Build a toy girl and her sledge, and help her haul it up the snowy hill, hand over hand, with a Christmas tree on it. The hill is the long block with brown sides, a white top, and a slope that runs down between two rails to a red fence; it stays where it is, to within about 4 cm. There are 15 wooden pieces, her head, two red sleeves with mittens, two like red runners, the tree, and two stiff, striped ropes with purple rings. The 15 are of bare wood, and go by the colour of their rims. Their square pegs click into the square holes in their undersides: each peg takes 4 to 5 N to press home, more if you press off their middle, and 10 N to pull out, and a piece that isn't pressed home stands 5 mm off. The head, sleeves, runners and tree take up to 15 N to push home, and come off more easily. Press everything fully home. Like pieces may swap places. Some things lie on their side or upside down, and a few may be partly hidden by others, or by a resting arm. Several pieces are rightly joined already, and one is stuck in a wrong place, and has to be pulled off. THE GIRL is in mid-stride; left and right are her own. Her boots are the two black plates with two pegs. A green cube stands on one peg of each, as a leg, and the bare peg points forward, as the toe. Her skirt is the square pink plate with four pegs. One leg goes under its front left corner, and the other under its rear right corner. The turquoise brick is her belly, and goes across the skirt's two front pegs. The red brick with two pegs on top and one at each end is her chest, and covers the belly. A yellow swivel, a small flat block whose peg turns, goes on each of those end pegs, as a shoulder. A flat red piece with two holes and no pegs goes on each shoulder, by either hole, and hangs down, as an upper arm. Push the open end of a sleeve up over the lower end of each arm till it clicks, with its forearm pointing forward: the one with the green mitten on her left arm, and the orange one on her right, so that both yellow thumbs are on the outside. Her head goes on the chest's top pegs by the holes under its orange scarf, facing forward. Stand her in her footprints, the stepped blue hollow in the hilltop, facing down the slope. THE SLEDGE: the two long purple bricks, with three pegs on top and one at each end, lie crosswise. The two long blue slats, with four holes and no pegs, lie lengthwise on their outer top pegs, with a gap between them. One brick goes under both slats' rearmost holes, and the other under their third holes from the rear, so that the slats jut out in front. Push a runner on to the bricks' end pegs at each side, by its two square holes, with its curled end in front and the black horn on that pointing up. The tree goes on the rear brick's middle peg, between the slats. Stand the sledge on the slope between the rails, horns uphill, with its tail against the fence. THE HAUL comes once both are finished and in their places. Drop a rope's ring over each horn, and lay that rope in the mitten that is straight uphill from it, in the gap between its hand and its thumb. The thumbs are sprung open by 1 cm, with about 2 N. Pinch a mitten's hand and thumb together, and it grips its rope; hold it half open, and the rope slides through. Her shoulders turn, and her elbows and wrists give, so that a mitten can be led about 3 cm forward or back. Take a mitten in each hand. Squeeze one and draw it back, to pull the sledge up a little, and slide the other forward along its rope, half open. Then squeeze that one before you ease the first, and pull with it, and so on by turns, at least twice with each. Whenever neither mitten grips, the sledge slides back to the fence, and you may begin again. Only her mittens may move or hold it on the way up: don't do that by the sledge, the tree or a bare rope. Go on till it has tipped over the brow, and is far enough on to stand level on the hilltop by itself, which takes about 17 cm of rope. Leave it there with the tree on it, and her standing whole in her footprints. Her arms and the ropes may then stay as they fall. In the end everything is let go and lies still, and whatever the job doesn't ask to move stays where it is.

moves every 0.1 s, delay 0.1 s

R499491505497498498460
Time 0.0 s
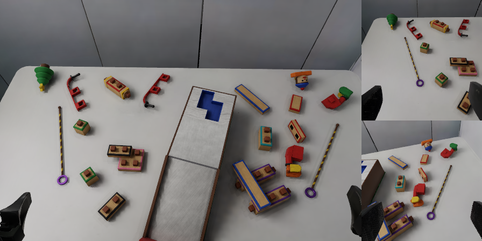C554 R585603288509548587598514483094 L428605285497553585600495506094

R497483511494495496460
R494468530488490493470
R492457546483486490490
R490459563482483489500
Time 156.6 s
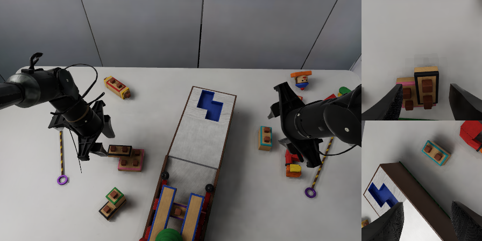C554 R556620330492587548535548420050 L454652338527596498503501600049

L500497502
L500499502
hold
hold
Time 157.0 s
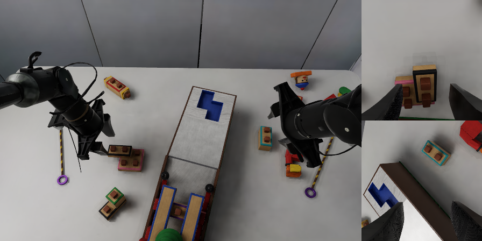C554 R556620330492587548535548420050 L454651339527596499503500600049

L502507501
L505515501
L507525500
L509534498
L508531496
L507524495
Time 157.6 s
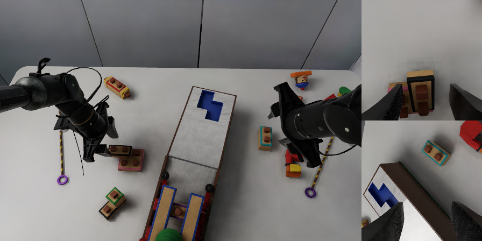C554 R556620330492587548535548420050 L455656340527596501503498600049

L504515496
L502511495
L502509495
L501508495
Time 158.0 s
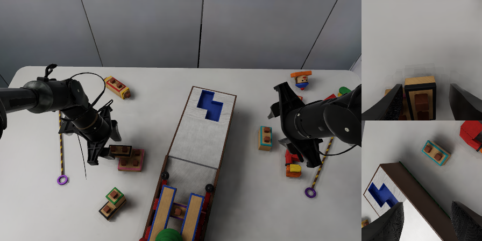C554 R556620330492587548535548420050 L456659340527596501503498600049

L501508494
L501507494
L501507494
L501507494
L501507494
L501507495
L501506496
L501504497
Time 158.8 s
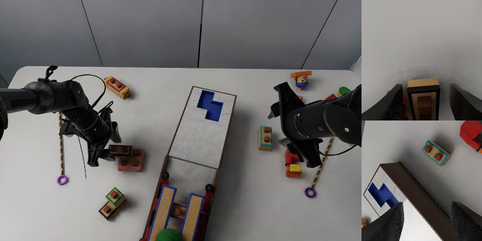C554 R556620330492587548535548420050 L456660339527596500503499600049

L501503498
L501503498
L501503498
L501503498
L501503498
L501503498
L501502498
L500502499
hold
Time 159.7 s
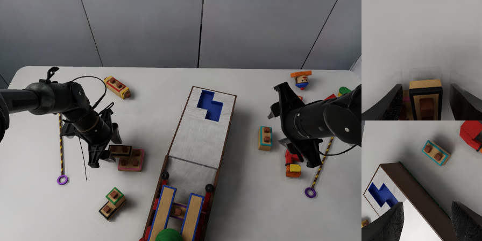C554 R556620330492587548535548420050 L457661339527596500503499600049

L500501499500500500468
L500500500500500500468
L500500500500500500481
L500500500500500500488
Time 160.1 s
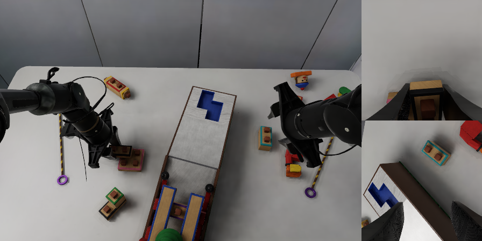C554 R556620330492587548535548420050 L457661339527596500503500600031

L500500500500500500488
L500500500500500500488
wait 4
R497499498501494498500 L500493500
R494497497501488496500 L500486500
R486495493504476491532 L499470503508509504490
R480492490506467488532 L497455507517519509490
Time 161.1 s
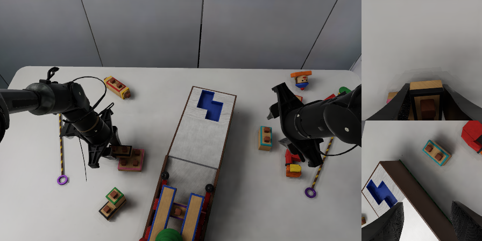C554 R555620330491587548543547423056 L457660339527596500504499600031

R476489487508460486519 L497451511527530514490
R475488486509458485500 L497456513532536518490
R475487485510457485500 L501461514534539519490
R476487484511457485500 L505461516536540519490
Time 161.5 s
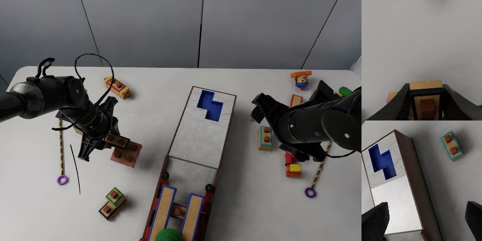C554 R548617327484586548577541451082 L457647341518597519535476591031

R477486483512457485500 L511457515536541518490
R477486482513457485500 L516453514537541518490
R477486482514457485500 L522450510538541518490
R478486481514458486500 L527448506538541517490
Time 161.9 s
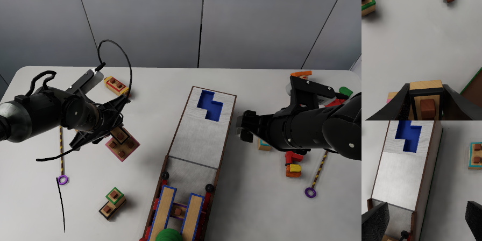C554 R541614323475584548596529498082 L461636344516587546574458552031

R479486480515458486500 L533447499538542516490
R479486479516458486500 L537445494538542516490
R480487479517458486500 L540446486539542515490
R481487479517459487500 L543446479540541515490
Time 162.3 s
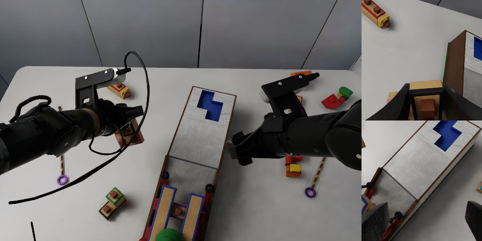C554 R534611318466582546588510546082 L471622342531569566593462496031

R481486478518459487500 L545450470540541514490
R481486477519459488500 L546451463540541513490
R482486476520459488500 L546456455540541512490
R483487476520459488500 L546461448540542511490
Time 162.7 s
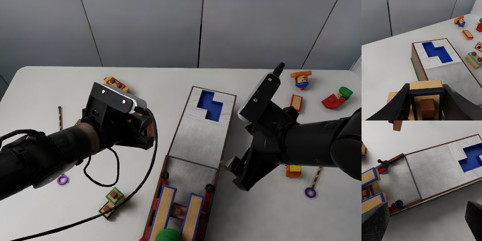C554 R528607312458579544558486580082 L485610331554547569582488444031

R483488476521460489500 L546471441540543510490
R483488476521460490500 L546480435539543509490
R483491478521463491500 L544496437535541508490
R482493480520466493500 L541509441531539508490
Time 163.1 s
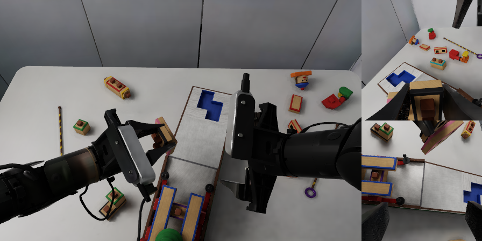C554 R522604305450577540514462591082 L498605313580530552546525415031

R483499489513478497500 L530511456522530505490
R485505497507488499500 L521510468516522503490
R491506500502496501500 L512502482509512501490
R494506500 L507498491505506499490
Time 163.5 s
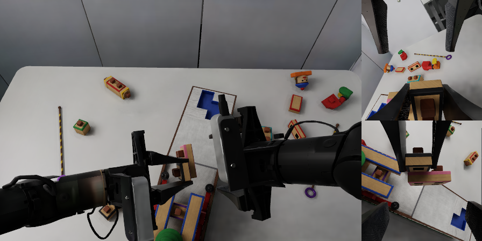C554 R517604303445574537489449585082 L507609299592526531515547413031

R497504498 L504496496502503499490
R498502498 L502496498
R498502498 L502496498
R498502498 L502495499
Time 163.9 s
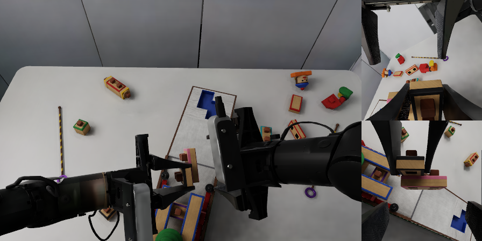C554 R517604303444574537489449585082 L507610297592526528512550414031

R498502498 L502495499
R498502498 L502495499
R498502498 L502495499
R498502498 L502495499
R498502498 L502495499
R499502498 L502495499
R499501498 L502495499
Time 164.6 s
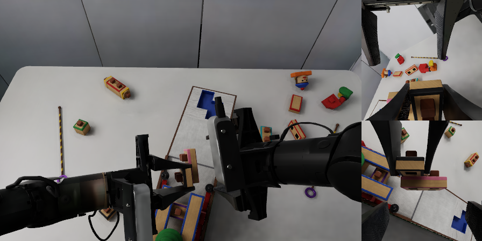C554 R517605303444574537489449585082 L507610297592526528512550414031

L502495499
L501496500
L502494500500501498490
L503492500501501497490
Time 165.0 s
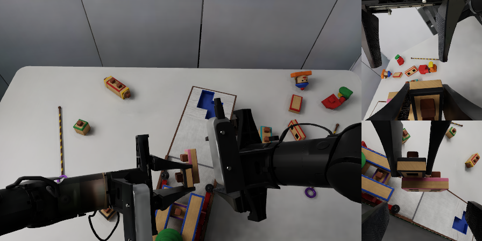C554 R516605302444574537489449585082 L508609297593526528512549414031

L502492501
L502493502
L500497503501499500490
L499500503
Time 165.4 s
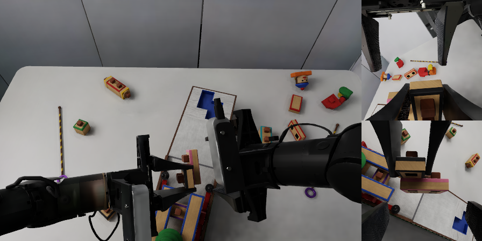C554 R516605302444574537489449585082 L508609296593524526512549414031

L499500503
L499500503
L499500503
L499500503
L499500503
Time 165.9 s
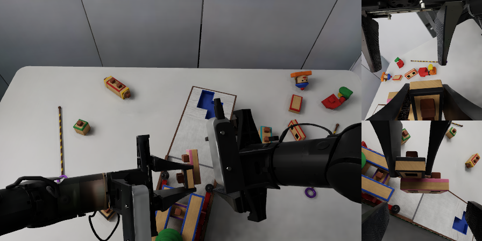C554 R516605302444574537489449585082 L508609296593524526511550414031

L499500503
L500500503
hold
hold
hold
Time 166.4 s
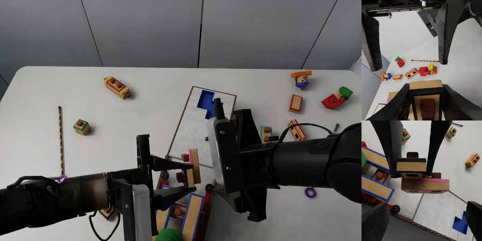C554 R516605302444574537489449586082 L508609297593524527512550414031

hold
R497505502
R494510504
R489517507
R485522509
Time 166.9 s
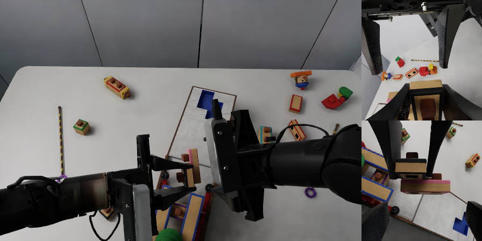C554 R515607303444574537489449586082 L508609297593524527512550414031

R483522510
R483520509
R487514507
R491510505
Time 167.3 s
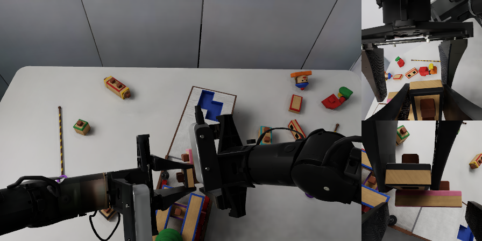C554 R510614306444574537489449586082 L508609297593524527512550414031

R495505502
R498502501
R499501500
hold
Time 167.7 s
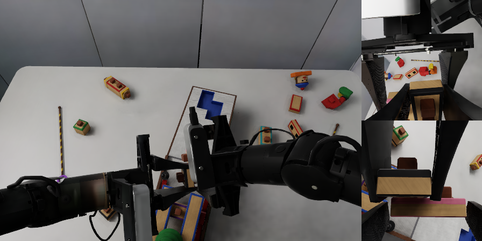C554 R509616307444574537489449586082 L508609297593524527512550414031

hold
R500501500500500500468
R500501500500500500468
R500501500500500500481
R500500500500500500488
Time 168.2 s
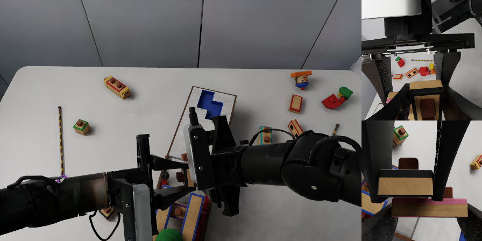C554 R509616307444574537489449586063 L508609297593524527512550414031

R500500500500500500488
R500500500500500500488
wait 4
R503502500500500498490 L498502500499499501490
R506505501 L496504501
R510507502499501496490 L493507502499498503490
R513509502499501495490 L492509502498498504490
R517512502499501493490 L489511503498497504490
R520514502499501492490 L487514503498496505490
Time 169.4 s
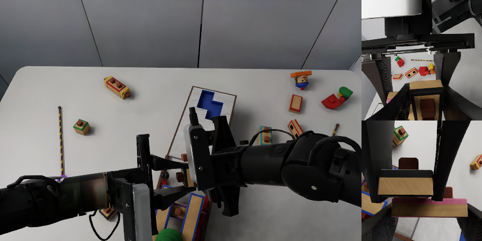C554 R509616307444574537490449586063 L508609297593524527512550414031

R523516503498501491490 L486516504498496506490
R526518503498501490490 L484518504497495506490
R527518503498501489490 L484519504497495507490
R529519502498501488490 L484520503497495507490
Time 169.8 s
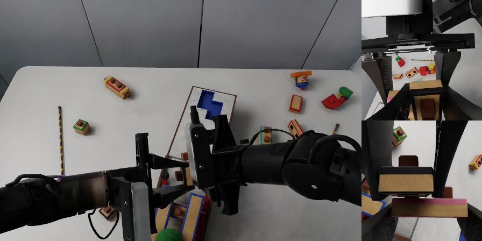C554 R511617308445575537490450586063 L507610298593525528512549414031

R518511499499500492490 L489514501498497505490
R507500501 L493509498499498504490
R504497502 L494508498499499503490
R504497501 L495508498499499503490
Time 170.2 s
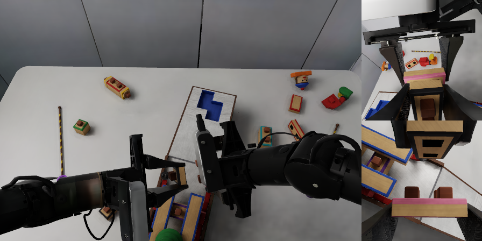C554 R516622308452580535486453587063 L504612299591529531514548414031

R503497501 L495507498
R503497501 L495507497
R504497501 L495507497
R503497501 L495507497
R503497501 L495508497
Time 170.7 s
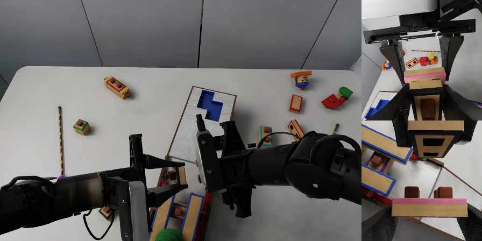C554 R516622308452580535486453587063 L504612299591529531514548413031

R503497501 L495508497
R503497501 L495508497
R503497501 L495508497
R503497501 L495508497
R503497501 L496507497
R502498501 L496507497
L495507498
L495507498
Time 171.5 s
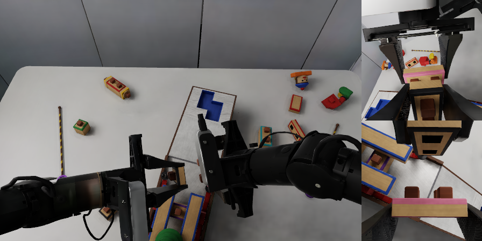C554 R517621308452580536486453587063 L504612299591529531514548413031

L495507498
L495510509503497507490
L494512520507495510490
L490518544513491520490
L486522563518487527490
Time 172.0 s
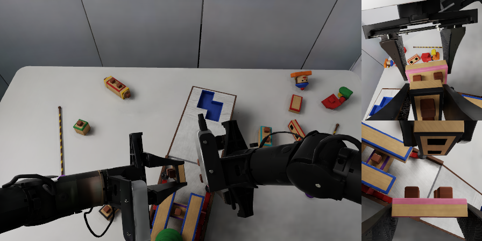C554 R517621308452580536486453587063 L504613302588532534513553416031

L479528575519486535490
L473532577518487540490
L465536574514489545490
L459538570511491548490
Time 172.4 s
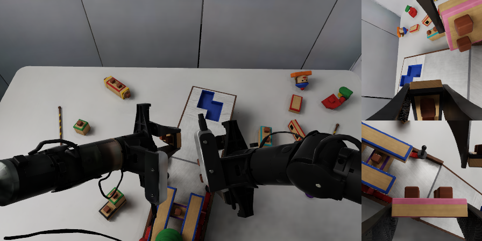C554 R517621308452580536486453587063 L500620326569549554501573432031

L452542563505495550490
L451541553502498549490
L461533534498501538490
L458535525491505539490
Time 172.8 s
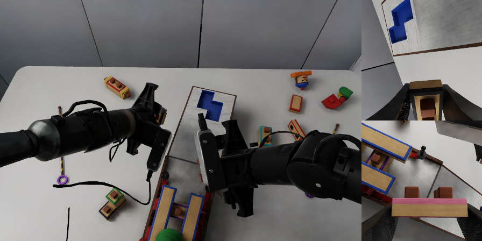C554 R517621308452580536486453587063 L488631347536569563467572439031

L454541522484507542490
L448549514476513546490
L446554504469517546490
L453556490467519537490
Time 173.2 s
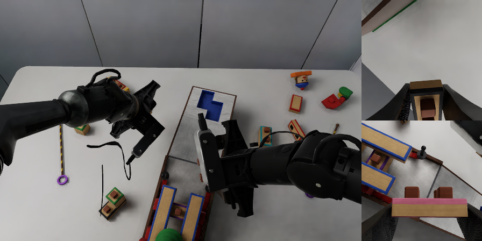C554 R517621308452580536486453587063 L476643357507586550435542437031

L461557483466520529490
L474545483476513518490
L484532486486507510490
L491516489494502505490
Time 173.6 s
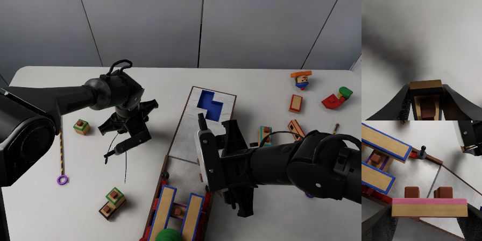C554 R517621308452580536486453587063 L466659356487596525417503445031

L494506492496500503490
L495501495498500502490
L496498497
L496498498
L496499497
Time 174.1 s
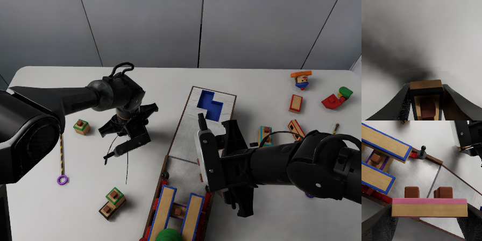C554 R517621308452580536486453587063 L466661356487596524416502445031

L495501494498500502490
L494502493498500502490
L494502493497500502490
L493502492497500503490
L493502492497500503490
L494502492497500503490
L494502493497500503490
L494502493497500503490
L494502493497500503490
L494502493497500503490
L494502493497501503490
L490503489496501504490
L487504486495501505490
L487504486495501505490
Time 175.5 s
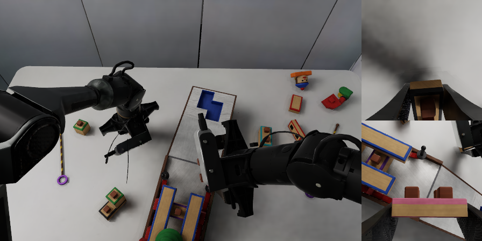C554 R517621308452580536486453587063 L466660356487596524417503445031

L488504487495500505490
L493501492497500503490
L497499497499500501490
L496499496
L496500496
L495500496
L495500495
L495500495498500502490
L495500495498500502490
L495500495498500502490
L495499495
L495499495498500502490
L495500496
L496500496
L496499496
L496499496
L496499496
L496499496
L496499496
L496500496
L496500497
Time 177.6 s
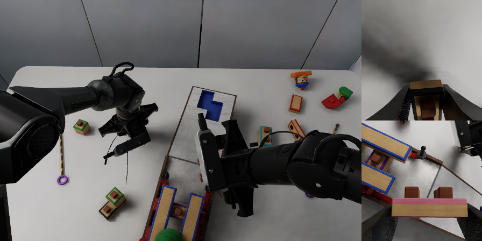C554 R517621308452580536486453587063 L466661355486596523416502445031

L497500498
L498499498
L498499498
L498499498
L498499498
L498499499
L498499498
L498500498
L498499498
L498499498
L499499498
L498502498
L498504498
L499507498
L499511498
L499512498
L498512498
L498509498
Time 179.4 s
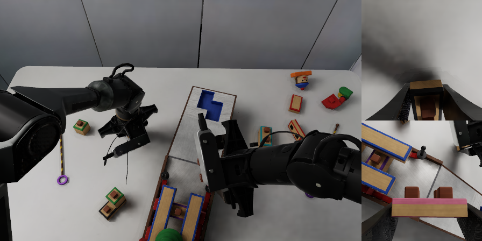C554 R517621308452580536486453587063 L465662355486597522416500445031

L498507498
L498506498
L498506498
L498506498
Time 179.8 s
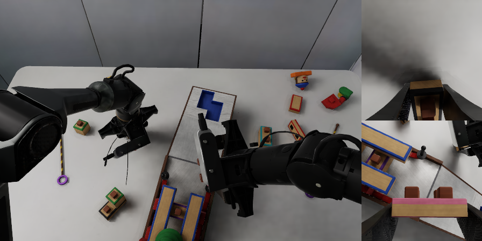C554 R517621308452580536486453587063 L465663355486597522416500445031

L498505499
L499503499
hold
hold
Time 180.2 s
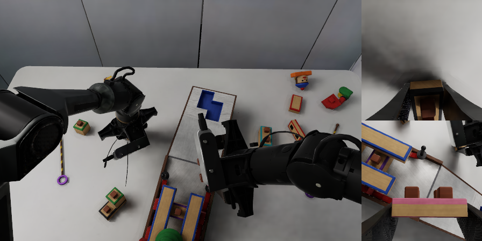C554 R517621308452580536486453587063 L465664354485597522416500445031

hold
L500500500500500500520
L500500500500500500520
L500500500500500500514
hold
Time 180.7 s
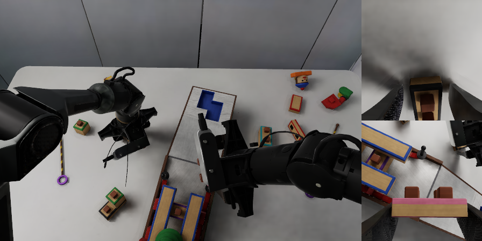C554 R517621308452580536486453587063 L465664354485597522416500445049

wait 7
L501494499
L502487498
L499476496500493498500
L496465494501487496500
L488465496501475492500
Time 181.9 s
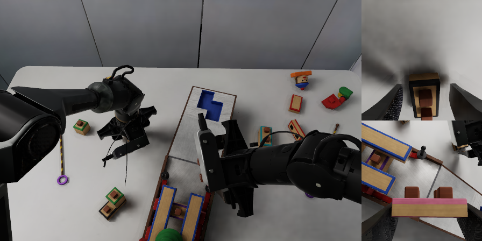C554 R517621308452580536486453587063 L464661354485596522418500443049

L480471498502465488500
L473478500502455485500
L469481500502450483500
L467484498502446482500
